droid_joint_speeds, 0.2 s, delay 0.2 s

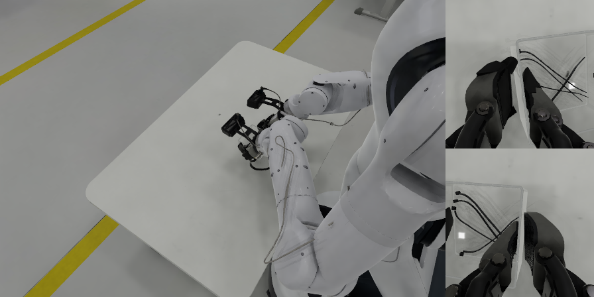R joints -84 -75 47 -101 -68 38 49, 352 -30 51, 52 21 -83, 11 -98 -17, 4. L joints 74 -65 -34 -101 46 45 -36, 353 57 51, 52 -21 -83, -10 -98 18, 4. Camera 93 562 824, 34 -48 -81, -81 -58 0

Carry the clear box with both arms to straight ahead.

[-0.02, -0.02, 0.02, 0.11, 0.04, -0.06, -0.10, 1.00, 0.14, -0.12, -0.15, 0.11, 0.15, -0.14, -0.01, 1.00]
